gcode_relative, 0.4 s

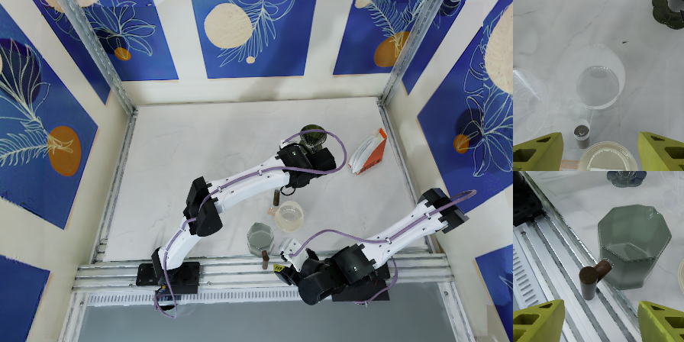R 10 -58 136, 44 67 -59, 82 -58 -5, 47. L 269 -89 188, 55 7 -83, 7 -100 -3, 48. Camera -187 -2 971, 51 1 -86, -2 -100 -3

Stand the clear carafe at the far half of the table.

T1 G91 G1 X-3.8 Y1.1 Z-6.7 A-0.6 B0.2 C0.2 S46.4
T2 G91 G1 X-3.9 Y-2.1 Z-4.3 A0.2 B1.1 C0.6 S46.8
